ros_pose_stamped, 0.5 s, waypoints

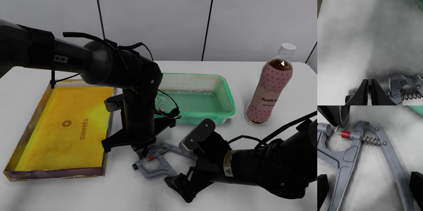R 275 -60 17, 44 54 -72, 76 -64 -1, 98. L 307 40 21, -2 1 -100, 47 -88 -2, 3. Camera 15 2 445, 73 0 -68, 1 -100 1
right_pose: {position: {x: 0.2753, y: -0.0599, z: 0.0169}, orientation: {x: -0.841, y: -0.388, z: -0.340, w: 0.164}}
right_gripper: {position: 0.0980}
left_pose: {position: {x: 0.3070, y: 0.0396, z: 0.0208}, orientation: {x: -0.970, y: -0.241, z: 0.006, w: 0.009}}
left_gripper: {position: 0.0027}

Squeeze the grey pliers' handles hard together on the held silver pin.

right_pose: {position: {x: 0.2654, y: -0.0548, z: 0.0164}, orientation: {x: -0.866, y: -0.331, z: -0.348, w: 0.140}}
right_gripper: {position: 0.0778}
left_pose: {position: {x: 0.3068, y: 0.0398, z: 0.0206}, orientation: {x: -0.970, y: -0.241, z: 0.006, w: 0.009}}
left_gripper: {position: 0.0000}
